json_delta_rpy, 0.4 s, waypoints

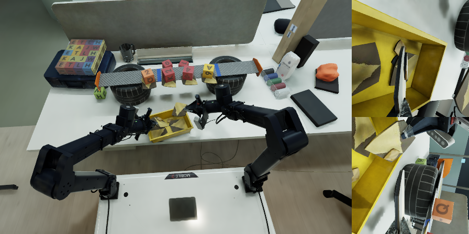R 310 -43 143, 19 92 -35, 8 34 94, 0. L 272 103 95, 47 -63 -62, 39 -49 78, 0. Camera -197 9 858, 55 0 -84, -4 -100 -3

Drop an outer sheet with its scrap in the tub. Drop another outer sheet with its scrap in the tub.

{"right": {"position": {"x": -7.1, "y": 20.3, "z": -32.0}, "rotation": {"roll": -9.2, "pitch": 2.4, "yaw": 5.4}}, "left": {"position": {"x": 1.9, "y": -2.1, "z": -12.0}, "rotation": {"roll": 5.6, "pitch": 3.9, "yaw": 0.2}}}
